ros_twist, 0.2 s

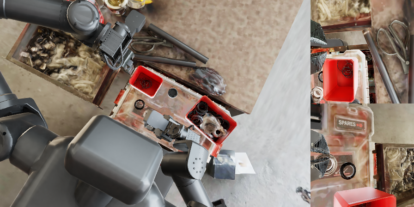R 203 10 38, 0 58 -82, 100 0 0, 8. L 313 171 161, 0 0 -100, -4 -100 0, 15. Camera 148 -50 1061, 12 7 -99, 50 -87 0

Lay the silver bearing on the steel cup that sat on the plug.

right_twist: {linear: {x: 0.003, y: 0.003, z: 0.014}, angular: {x: 0.00, y: -0.01, z: -0.04}}
right_gripper: {position: 0.024}
left_twist: {linear: {x: 0.000, y: 0.000, z: 0.000}, angular: {x: 0.00, y: 0.00, z: 0.00}}
left_gripper: {position: 0.016}
